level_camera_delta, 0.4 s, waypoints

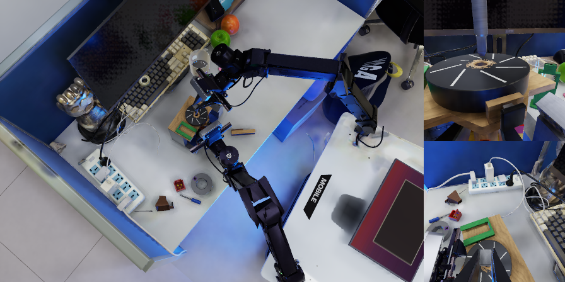R -46 1111 430, -70 50 -51, -58 0 81, 12. L -48 1232 419, -59 -3 81, 81 2 59, 26. Camera 1332, 0 96 27, 100 0 0

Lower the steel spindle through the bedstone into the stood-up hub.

R500500495501499502488 L500500500500500500486
